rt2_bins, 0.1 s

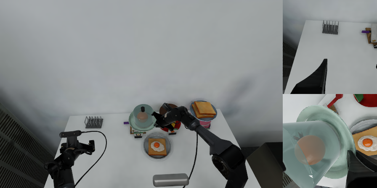R 388 -35 205, 29 42 -86, -45 -73 -51, 5. L 265 352 262, 70 4 -71, 5 -100 -1, 96. Camera -101 59 959, 70 -2 -71, -5 -100 -2

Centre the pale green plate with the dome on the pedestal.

0 131 121 130 129 127 122 255 128 128 128 128 128 128 10
